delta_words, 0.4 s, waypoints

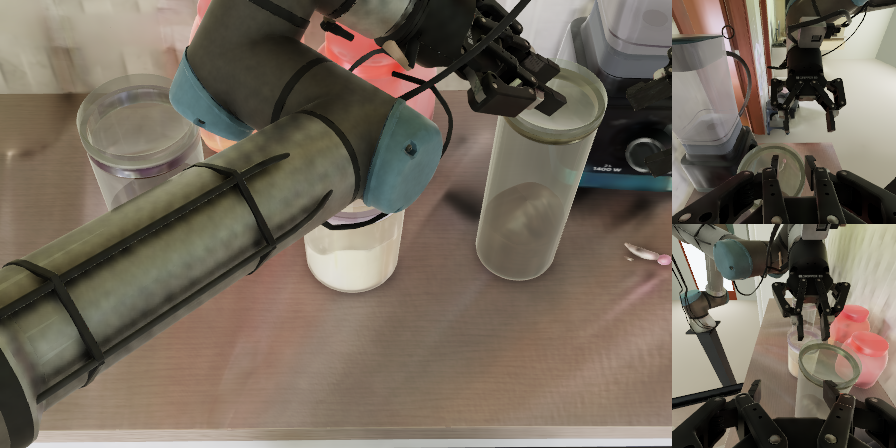R 270 594 556, -82 57 -1, -1 0 100, 76. L 185 571 592, 82 58 0, 0 0 -100, 35. Camera 861, -1 79 61, 100 1 0

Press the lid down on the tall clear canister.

R right 1 up 3 near 12 open 7 L left 15 up 2 near 27 tipaway 0 open 19
